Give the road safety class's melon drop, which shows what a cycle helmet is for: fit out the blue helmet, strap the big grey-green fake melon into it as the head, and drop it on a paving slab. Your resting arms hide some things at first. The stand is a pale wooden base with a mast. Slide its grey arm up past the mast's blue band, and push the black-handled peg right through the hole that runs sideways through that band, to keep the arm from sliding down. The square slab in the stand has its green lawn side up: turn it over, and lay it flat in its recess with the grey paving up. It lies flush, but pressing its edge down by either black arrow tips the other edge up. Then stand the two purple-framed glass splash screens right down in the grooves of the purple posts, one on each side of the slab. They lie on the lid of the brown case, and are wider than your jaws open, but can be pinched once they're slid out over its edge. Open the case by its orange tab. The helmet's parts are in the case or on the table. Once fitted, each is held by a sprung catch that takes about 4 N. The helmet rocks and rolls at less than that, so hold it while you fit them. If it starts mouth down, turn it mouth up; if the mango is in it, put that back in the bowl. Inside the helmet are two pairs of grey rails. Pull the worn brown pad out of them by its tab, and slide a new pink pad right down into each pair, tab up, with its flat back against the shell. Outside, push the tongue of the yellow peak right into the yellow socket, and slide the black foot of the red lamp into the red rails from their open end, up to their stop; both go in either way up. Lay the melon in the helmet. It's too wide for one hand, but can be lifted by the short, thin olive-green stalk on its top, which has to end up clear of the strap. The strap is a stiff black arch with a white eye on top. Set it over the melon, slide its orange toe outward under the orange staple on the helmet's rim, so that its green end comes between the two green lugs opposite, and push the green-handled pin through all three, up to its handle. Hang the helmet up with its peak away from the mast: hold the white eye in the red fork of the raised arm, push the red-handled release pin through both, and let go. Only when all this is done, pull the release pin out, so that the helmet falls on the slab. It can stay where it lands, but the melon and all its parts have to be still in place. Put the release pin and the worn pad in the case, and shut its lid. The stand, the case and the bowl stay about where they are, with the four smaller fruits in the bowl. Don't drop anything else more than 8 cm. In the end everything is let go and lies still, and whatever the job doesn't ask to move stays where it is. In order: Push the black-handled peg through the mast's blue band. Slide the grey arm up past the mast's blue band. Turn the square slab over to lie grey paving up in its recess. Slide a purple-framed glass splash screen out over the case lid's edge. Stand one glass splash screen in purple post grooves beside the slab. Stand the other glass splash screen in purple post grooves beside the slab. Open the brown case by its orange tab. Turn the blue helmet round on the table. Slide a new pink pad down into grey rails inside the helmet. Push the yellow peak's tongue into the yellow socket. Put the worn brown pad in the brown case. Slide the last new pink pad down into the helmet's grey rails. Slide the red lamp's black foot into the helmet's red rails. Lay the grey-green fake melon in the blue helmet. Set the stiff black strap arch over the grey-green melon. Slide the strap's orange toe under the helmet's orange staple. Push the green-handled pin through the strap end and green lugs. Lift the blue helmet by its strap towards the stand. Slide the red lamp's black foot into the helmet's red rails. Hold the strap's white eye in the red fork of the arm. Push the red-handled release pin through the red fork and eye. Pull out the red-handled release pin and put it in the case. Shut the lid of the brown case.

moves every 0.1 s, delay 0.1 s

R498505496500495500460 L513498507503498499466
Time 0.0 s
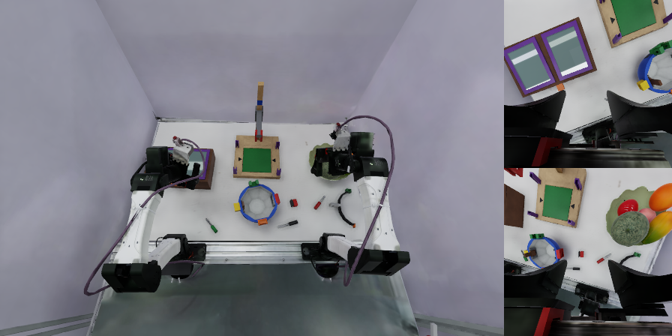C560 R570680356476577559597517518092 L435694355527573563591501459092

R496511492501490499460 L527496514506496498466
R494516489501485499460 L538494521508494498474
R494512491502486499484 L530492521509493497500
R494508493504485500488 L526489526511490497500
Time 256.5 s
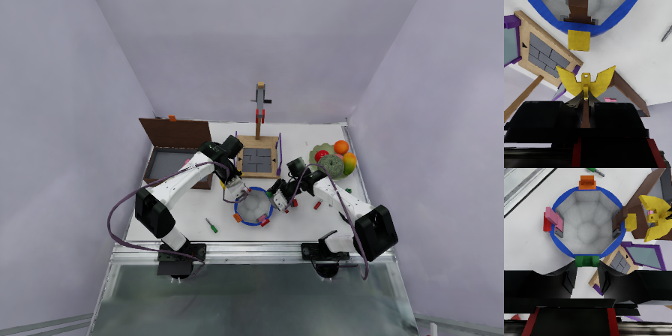C560 R522717341427568491446451568044 L475702362517598511420520443008

L514497502503507499492
L512498502503504499492
L511500501503503498492
L511501501503502498492
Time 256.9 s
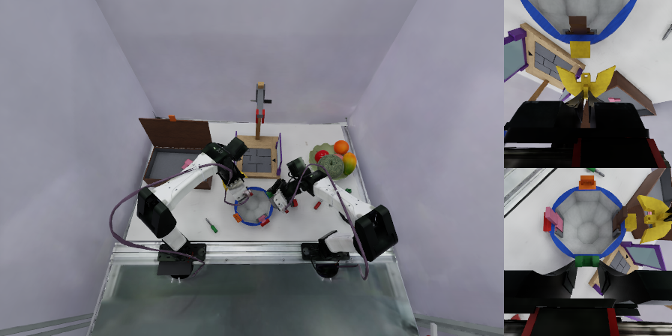C560 R522717341427568491446451568044 L478702360517598510417519448008

L511503501503502498492
L509503502502501498492
L507503503502500497492
L506501505502499497492
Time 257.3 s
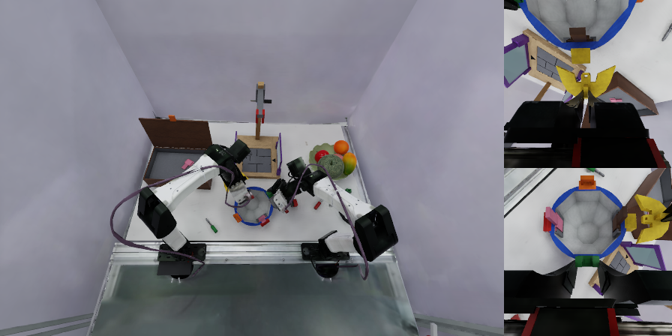C560 R522717342427568491446451568044 L479703359516598510415519450008

L505501506502499497492
L505501506503499497492
L505501506503499497492
L505500505502499497492
L504499504502499497492
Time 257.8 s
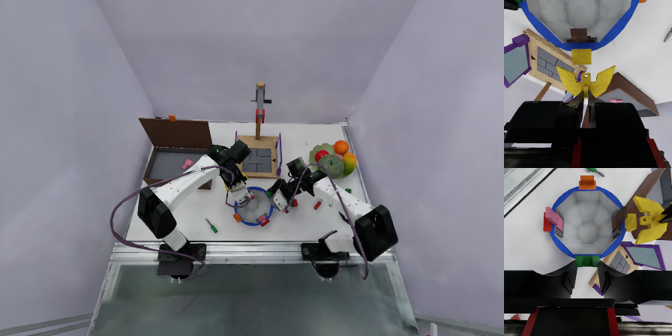C560 R522717342427568491446451568044 L480703359516598511416520450008

L503498503
L501498501
hold
hold
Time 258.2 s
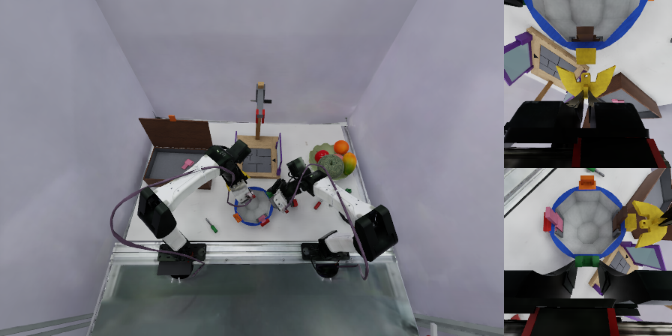C560 R522717342427568491446451568044 L481703360518598513416522450008

hold
hold
hold
hold
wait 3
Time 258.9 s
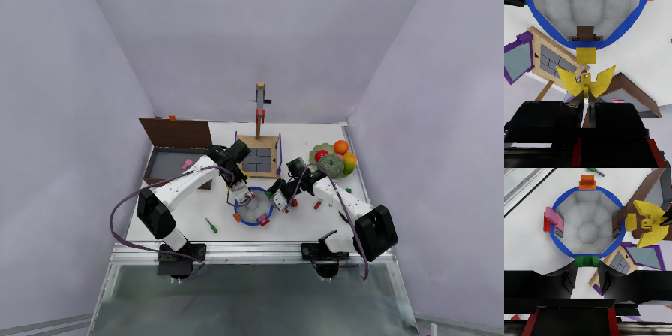C560 R522717342427568491446451568044 L481703360519597513416523450008

hold
L502502497
L503503495499500501492
L504504493
L506504492
L507504491500500502492
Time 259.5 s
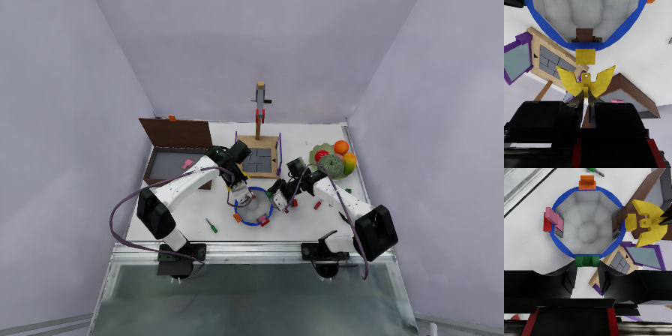C560 R522717342427568491446451568044 L481704359518598512417522449008

L506503493
L504502496
hold
hold
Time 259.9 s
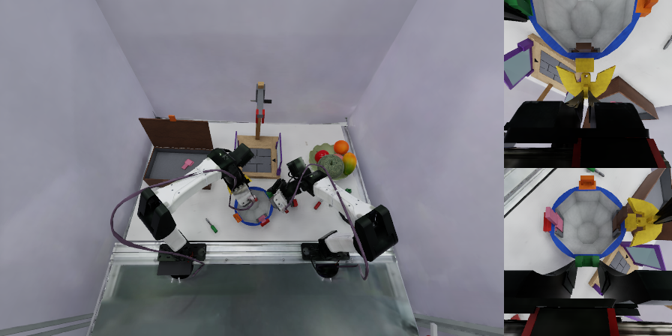C560 R522717342427568491446451568044 L482705357518598511416521449008

L501499502
L501499502
L501499502
L501499502
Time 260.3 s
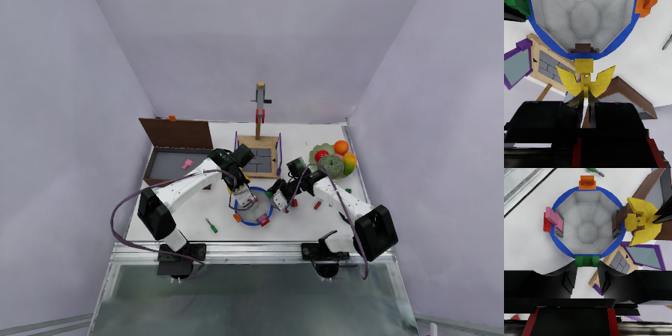C560 R522717342427568491446451568044 L482705357517598511416520449008

L500499502
hold
hold
hold
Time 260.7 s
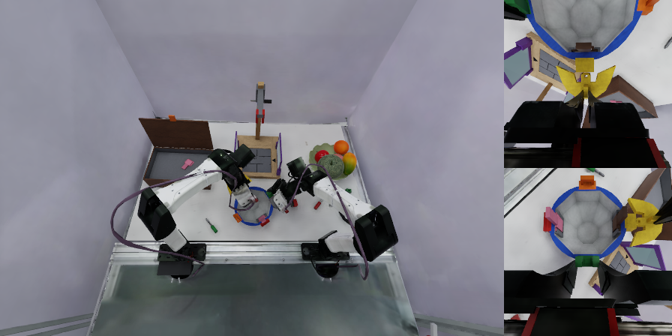C560 R522717342427568491446451568044 L482704357516598513416521449008

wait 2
L501501500
L502501499
L503502498
L504503497
L504504497
L503504497
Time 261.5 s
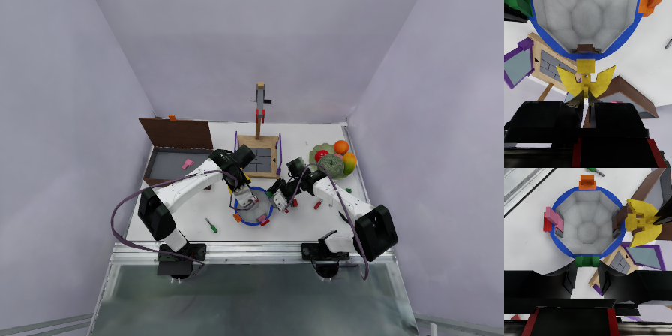C560 R522717342427568491446451568044 L483705357517598513416521450008

L502505497
L503505496
L502504497
L502502499
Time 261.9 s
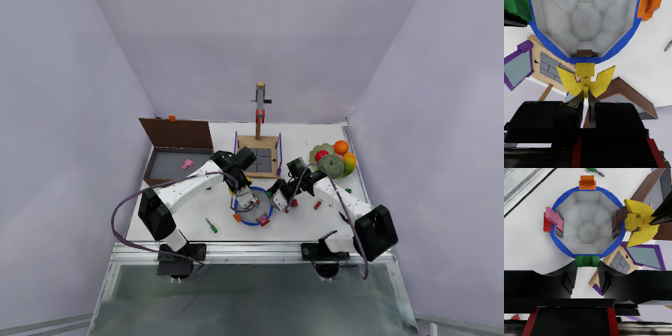C560 R522717342427568491446451568044 L484706356517598513416521450008

L500501500
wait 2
L502502497
L503503495
R500500501 L505504493499500499492
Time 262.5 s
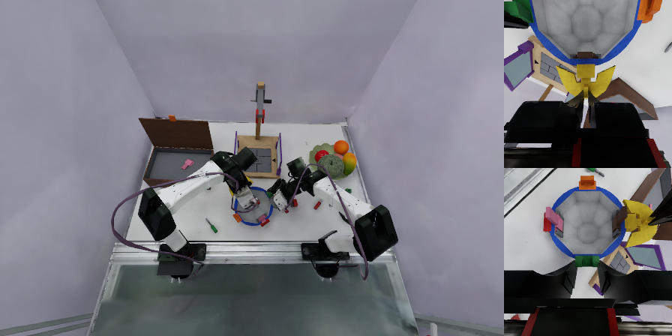C560 R522717342427568491446451568044 L484706355517598513416521450008

R499499502501500501490 L506504492498501499492
R499498503 L507504491496501498492
R498498503 L509505489495502497492
R497497504502500502490 L511506487494502497492
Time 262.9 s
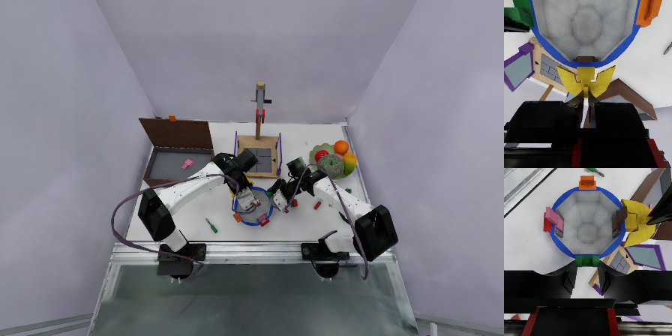C560 R522717342427568491446451568044 L485706355517598513416521449008

R497497505503500502490 L513507484493503496492
R497496506503500502490 L515508482492504495492
R496496508504501502490 L516508480491504495492
R497496508504501502490 L513507483492503495492
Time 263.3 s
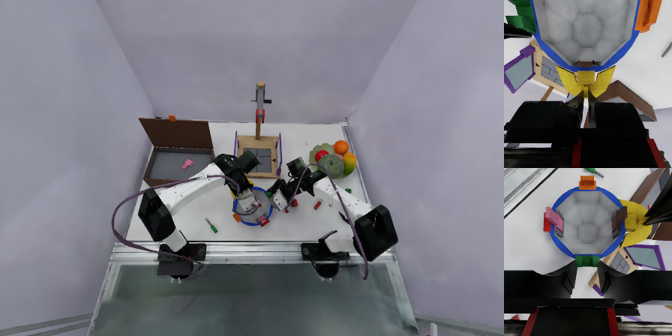C560 R522717341427567491446451569044 L486707353517598513416521450008

R497496508504501502490 L513506484492503495492
R497497506503501501490 L510505488494503496492
R498497505503500501490 L508504491495502497492
R498498504 L506503493496502498492
R499498504502501501490 L504502495498502499492
R499499502 L503502498499501500492
R500500501501500500490 L501501500500501500492
L500501501501500501492
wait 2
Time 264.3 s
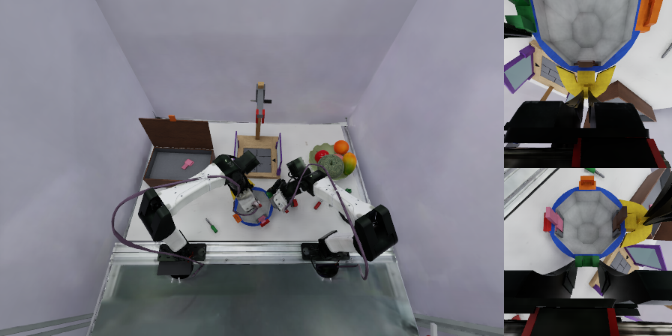C560 R522717341427567491446451569044 L486707353517598513416521449008

hold
hold
L501501500500500500515
L501501500500500500515
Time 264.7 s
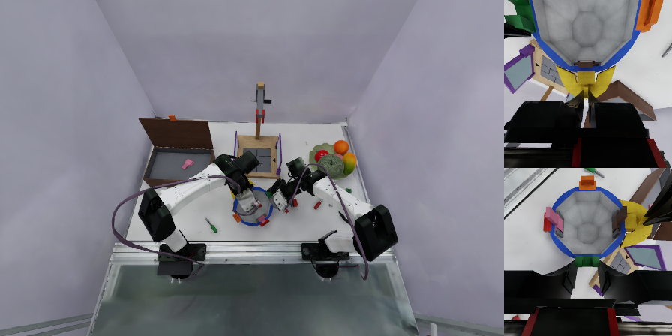C560 R521717341427567491446451569044 L486707353516598513416521450008

L501501500499500500514
hold
hold
R501501499
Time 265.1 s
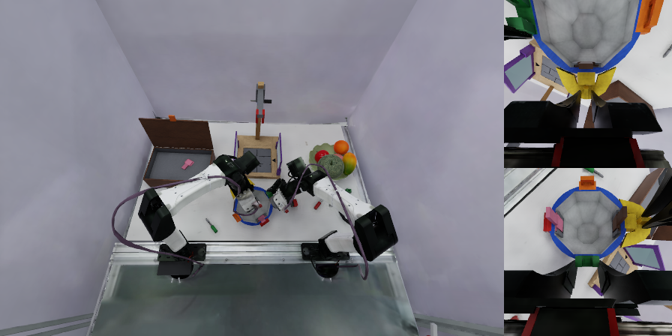C560 R521717342426567491446450568044 L486707353517598514416521450022

R501501499
R501501499
R502501499
R501501499 L501492494
R501501499 L502484489
R501501498 L503476484
R501501499 L505470482
L504480481495501497520
L503491483491502495520
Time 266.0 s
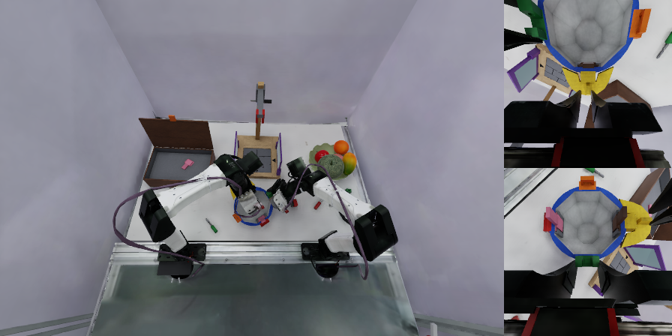C560 R521717341427567491446451568044 L488702350517598513416521450024

L503500484488503493515
L503499487489502494500
L504500489490503494500
L503501491490503494500
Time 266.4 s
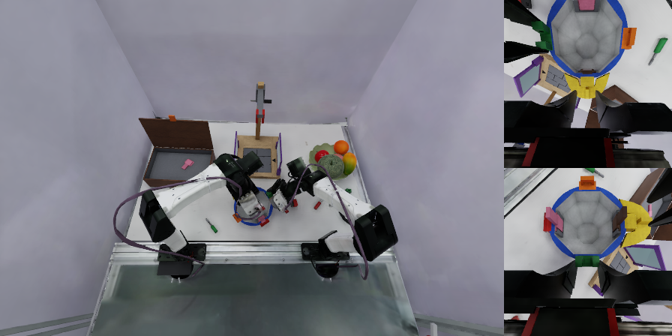C560 R521717341427567491446451568044 L490702346521598504416520450042

L505502491490504493500
L505503491490504493500
L506504490489505493500
L505504491491505495500
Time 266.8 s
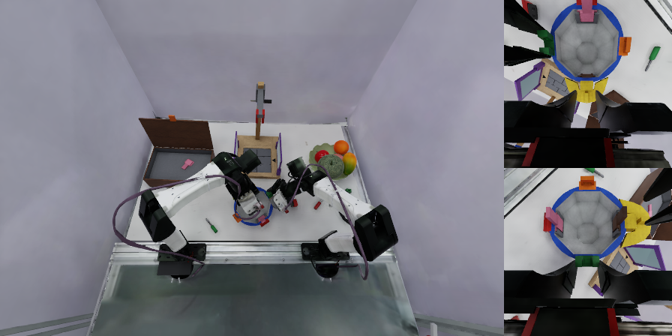C560 R521717341427567491446451568044 L491703344526596497417521449042

L503504493493504497500
L501503495495503498500
L500502496496503499500
L499502497497502499500
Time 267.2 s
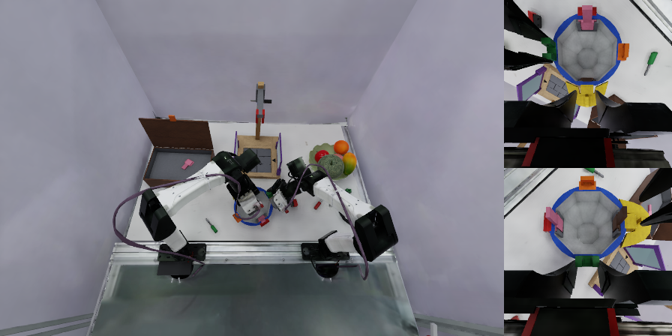C560 R521717341427567491446451568044 L492703343529595492416521449042

L499502497497502499500
L499501498
L499501498
L499501498
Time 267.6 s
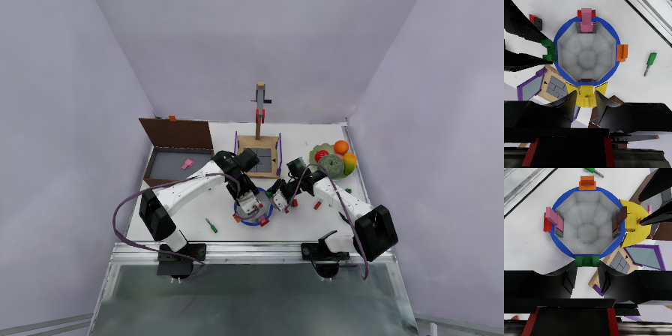C560 R521717341427567491446451568044 L492704342530595490416521450042

hold
hold
hold
hold
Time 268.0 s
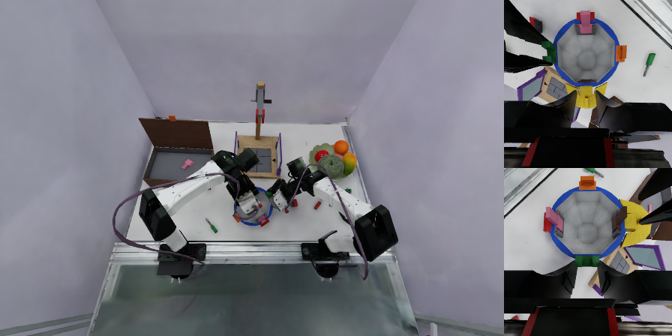C560 R521717341427567491446451568044 L492704342530595489416520450042

L502508500
L503513500
L505516500
L507511502502499499500
L509508503503499498500
L509507504503498498500
